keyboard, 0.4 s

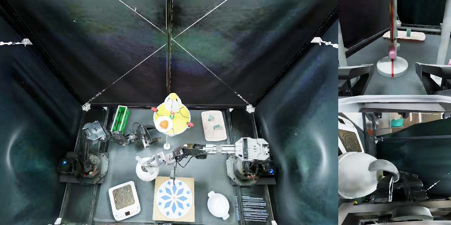R -111 963 175, -93 8 -36, -8 -100 -3, 14. L -64 1180 421, 93 16 32, 33 0 -95, 66. Camera 1250, 1 90 43, 100 -1 0

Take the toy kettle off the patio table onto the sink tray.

R> a32 f21 s28 x14
